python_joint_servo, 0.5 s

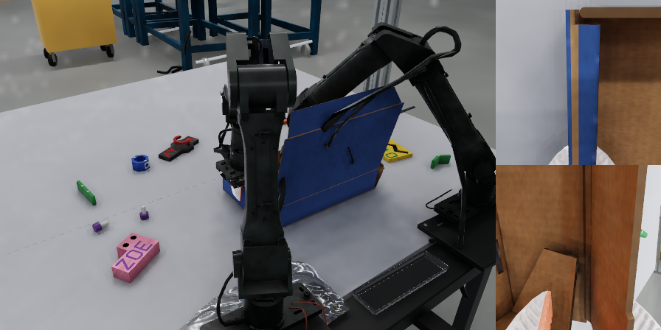R joints 49 127 81 -91 34 66, 230 -177 77, 0 -82 -57, -6 -56 82, 34. L joints -25 109 68 -43 -3 -27, 318 126 36, 12 0 -99, -2 -100 -1, 8. Camera -404 589 625, 71 -48 -51, -56 -83 0
right.servo_j([0.848, 2.213, 1.422, -1.593, 0.592, 1.155])
right.gripper.move(0.034)
left.servo_j([-0.441, 1.899, 1.190, -0.748, -0.045, -0.475])
left.gripper.move(0.008)

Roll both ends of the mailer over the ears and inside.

right.servo_j([0.763, 1.906, 1.368, -1.441, 0.396, 0.871])
right.gripper.move(0.047)
left.gripper.move(0.000)
